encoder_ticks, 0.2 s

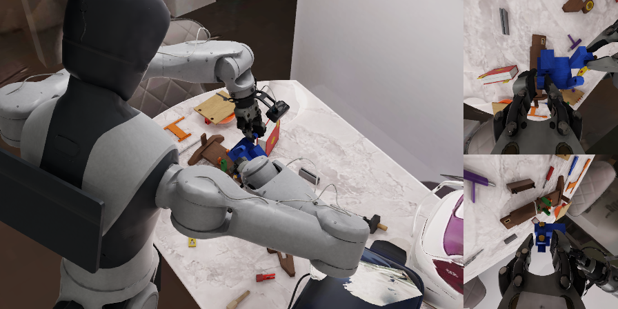R joints -8 -12 -14 -133 -134 -27 2, 357 -142 176, 50 53 -68, 9 75 65, 36. L joints -4 -96 2 -45 3 -44 -65, 470 -117 208, -7 -33 -94, -100 8 5, 13. Camera -613 -669 1398, 60 35 -72, 50 -87 0
1952,1911,1891,539,520,1737,2069,36,2000,953,2074,1533,2087,1548,1311,13

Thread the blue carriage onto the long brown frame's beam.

1944,1885,1889,559,523,1735,2090,36,2000,953,2074,1533,2087,1548,1311,0
